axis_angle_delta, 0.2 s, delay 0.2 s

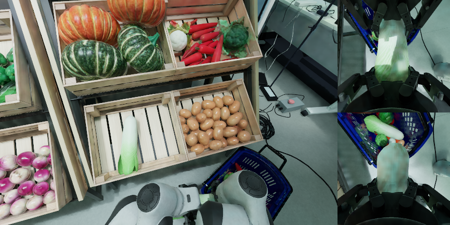R 489 -109 504, -1 1 -100, -90 -44 0, 62. L 448 -20 501, 21 -45 -87, -91 -42 0, 67. Camera 322 66 1246, 59 18 -79, 33 -94 3

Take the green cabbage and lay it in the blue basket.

right position: -0.2 0.5 -0.1; rotation: -0.05 0.28 -0.96 0.4; gripper: 2.2
left position: 0.0 0.0 0.0; rotation: 0.20 -0.37 -0.91 0.2; gripper: 2.8
